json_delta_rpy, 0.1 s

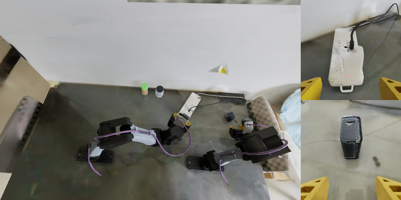R 219 -511 41, 81 18 -55, 21 -98 -1, 49. L 223 -176 104, 78 -54 -32, -57 -82 -1, 62. Camera -112 -8 930, 48 3 -88, 7 -100 0

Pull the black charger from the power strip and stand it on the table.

{"right": {"position": {"x": 0.0, "y": -0.3, "z": 0.1}, "grip": 0.54}, "left": {"grip": 0.67}}
